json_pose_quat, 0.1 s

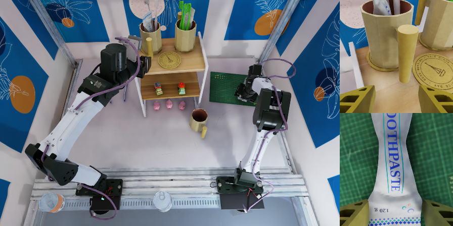R 469 -418 31, 34 -9 -94, -41 -91 -6, 51. L 390 96 417, 87 -36 -33, -38 -93 3, 42. Camera -164 -7 960, 50 0 -87, -2 -100 -1
{"right": {"position": [0.469, -0.418, 0.031], "rotation": [0.008, 0.960, -0.213, 0.180], "gripper": 0.051}, "left": {"position": [0.390, 0.096, 0.417], "rotation": [0.122, 0.803, -0.148, 0.564], "gripper": 0.042}}

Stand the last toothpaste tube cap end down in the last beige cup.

{"right": {"position": [0.453, -0.403, 0.074], "rotation": [-0.051, 0.952, -0.263, 0.148], "gripper": 0.040}, "left": {"position": [0.384, 0.136, 0.415], "rotation": [0.107, 0.850, -0.103, 0.505], "gripper": 0.039}}
